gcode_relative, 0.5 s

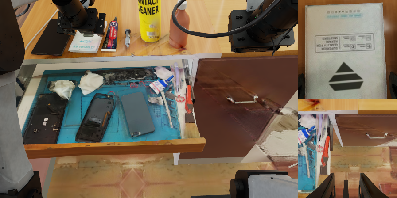R 274 -225 249, 53 0 -85, 0 -100 0, 28. L 522 161 123, 48 -3 -88, -11 -99 -2, 93. Camera -92 -30 545, 62 0 -79, -3 -100 -2

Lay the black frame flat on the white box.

T1 G91 G1 X0.0 Y0.0 Z0.0 A0.0 B0.0 C0.0 S28.3
T2 G91 G1 X-23.9 Y-1.0 Z38.4 A-0.1 B0.5 C-0.1 S94.4
